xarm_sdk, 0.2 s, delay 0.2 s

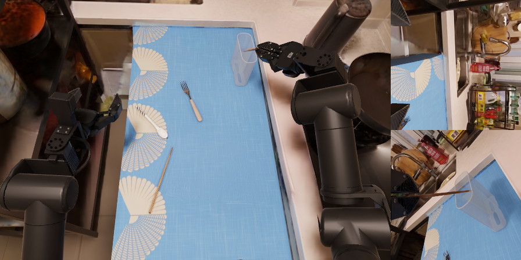R 703 -258 262, 75 40 -52, -65 55 -52, 5. L 591 214 204, 95 -17 -27, -17 -99 3, 108. Camera 148 -1 843, 44 -8 -89, -3 -100 7
right.set_servo_cartesian([702.7, -257.6, 261.8, -135.0, 42.5, -95.9])
right.set_gripper_position(43)
left.set_servo_cartesian([590.9, 213.6, 204.5, 174.4, -74.5, -4.3])
left.set_gripper_position(850)

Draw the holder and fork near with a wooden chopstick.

right.set_servo_cartesian([648.5, -264.5, 258.4, -136.3, 34.6, -87.4])
right.set_gripper_position(0)
